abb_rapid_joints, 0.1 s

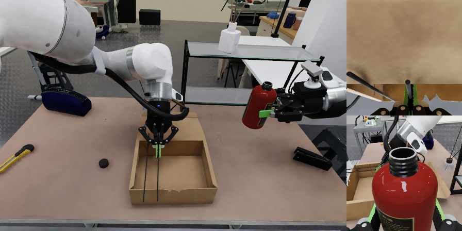R joints 44 -27 -54 -147 60 111 -123, 421 -262 221, 9 97 -24, 100 -9 0, 70. L joints -27 22 -8 -100 -22 86 -29, 336 45 89, -69 -2 -72, 3 -100 0, 3. Camera -54 20 554, 78 -3 -62, 0 -100 4
T_ROB_R: MoveAbsJ [43.8,-27.5,-53.8,-147.2,60.2,111.3,-123.3], vmax, fine, tool0;
T_ROB_R: g_MoveTo 69.9;
T_ROB_L: MoveAbsJ [-27.0,21.7,-8.4,-100.4,-22.1,86.3,-29.2], vmax, fine, tool0;
T_ROB_L: g_MoveTo 2.9;

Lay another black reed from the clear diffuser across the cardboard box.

T_ROB_R: g_MoveTo 29.5;
T_ROB_L: MoveAbsJ [-26.9,21.8,-8.4,-100.3,-22.2,86.0,-29.3], vmax, fine, tool0;
T_ROB_L: g_MoveTo 19.9;
